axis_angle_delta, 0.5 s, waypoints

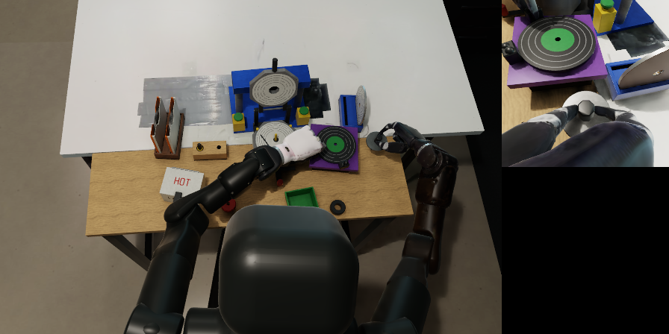R 565 -309 82, 20 68 -71, 97 -21 8, 17, tips -19 88 180, -20 125 190, -27 87 128, -44 92 126, -64 97 121. L 509 -128 73, 18 -32 -93, 49 -79 37, 18, tips -2 106 162, -4 149 168, 13 111 115, 30 104 112, 46 110 111. Camera -16 42 1180, 40 1 -92, 5 -100 1

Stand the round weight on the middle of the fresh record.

right position: -3.9 4.6 5.5; rotation: -0.20 -0.26 0.94 23.6; gripper: 0.0; index: 0.0 0.0 0.0
left position: 0.0 0.0 0.0; rotation: 0.73 -0.62 -0.29 0.1; gripper: 0.0; thumb: 0.0 0.0 0.0; index: 0.0 0.0 0.0
